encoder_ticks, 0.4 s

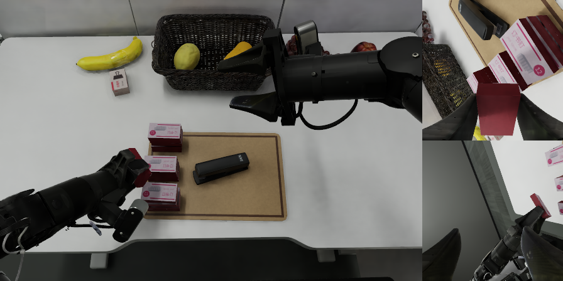R joints 21 84 -62 74 55 10, 289 -29 312, 19 91 -37, -32 -30 -90, 60. L joints -35 64 -19 31 2 72, 219 137 134, 55 -44 -71, -48 53 -70, 36. Camera 2 -2 699, 45 1 -89, 1 -100 -1
2285,3003,1338,2886,2676,2166,60,1649,2771,1837,2400,2071,2871,36

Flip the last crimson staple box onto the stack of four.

2288,3003,1336,2891,2681,2168,61,1609,2822,1772,2175,1723,2859,24
